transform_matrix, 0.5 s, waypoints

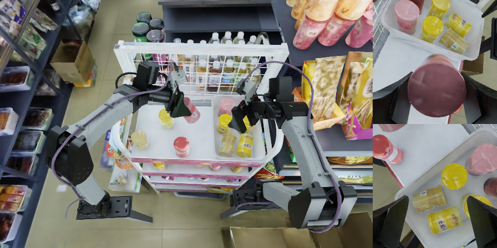R 274 -222 212, 45 62 -64, 74 -66 -12, 87. L 322 -35 225, 5 -91 -42, -94 -18 28, 64. Camera -101 -22 896, 46 -1 -89, -5 -100 -1
right matrix: 0.492 0.743 0.453 0.274 0.421 -0.659 0.624 -0.222 0.762 -0.116 -0.637 0.212; gripper: 0.087
left matrix: 0.334 -0.941 0.050 0.322 -0.382 -0.184 -0.906 -0.035 0.861 0.283 -0.421 0.225; gripper: 0.064

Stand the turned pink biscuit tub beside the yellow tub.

right matrix: 0.627 0.712 0.316 0.301 0.599 -0.700 0.389 -0.269 0.498 -0.055 -0.865 0.152
left matrix: 0.146 -0.989 0.023 0.347 -0.672 -0.116 -0.732 -0.042 0.727 0.091 -0.681 0.135; gripper: 0.053
